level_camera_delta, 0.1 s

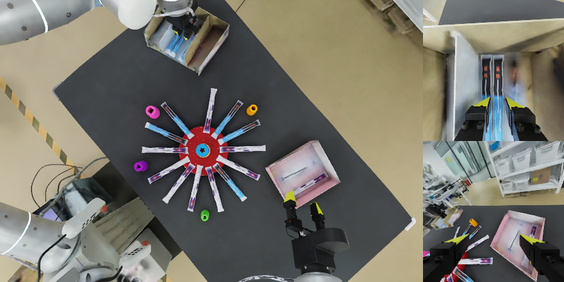R 243 644 -131, 9 64 76, 83 37 -41, 85. L -101 822 422, 0 100 0, 85 0 -52, 25. Camera 845, 0 100 5, 100 0 0

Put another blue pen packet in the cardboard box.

L500496500500500500507
